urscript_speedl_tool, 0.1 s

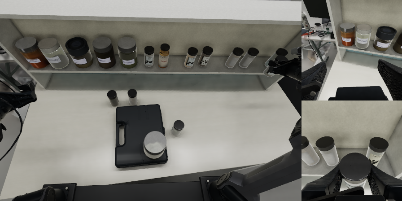R 557 454 470, -4 48 88, 100 -3 6, 42. L -407 386 265, -26 41 87, 96 0 29, 99. Camera 694, 3 86 52, 100 -3 0

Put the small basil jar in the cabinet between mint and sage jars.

speedl(in_tool([0.016, -0.006, 0.060, 0.00, 0.03, -0.01]), a=5) # right
rq_move(255) # right
speedl(in_tool([0.000, 0.000, 0.000, 0.00, 0.00, 0.00]), a=5) # left
rq_move(0) # left
